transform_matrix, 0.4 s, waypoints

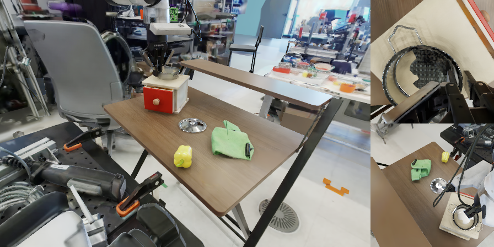R 641 240 136, -1 0 -100, -99 13 1, 17. Camera 184 -369 355, 62 60 -51, 72 -70 4
matrix: -0.127 -0.992 -0.006 0.641 -0.992 0.127 -0.005 0.240 0.005 0.006 -1.000 0.136; gripper: 0.017

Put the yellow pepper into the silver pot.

matrix: -0.121 -0.993 -0.005 0.640 -0.993 0.121 0.003 0.239 -0.003 0.006 -1.000 0.161; gripper: 0.030
